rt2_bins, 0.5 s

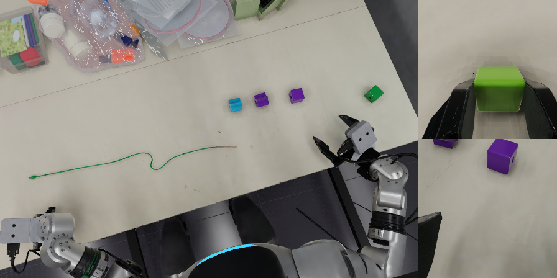R 238 -328 61, 84 31 -44, 36 -93 5, 80. L 221 414 21, 16 66 -73, 97 -25 -1, 29. Camera 126 11 857, 21 -7 -97, -29 -96 0

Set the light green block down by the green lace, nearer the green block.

0 128 128 128 128 128 128 0 131 124 142 127 128 97 255
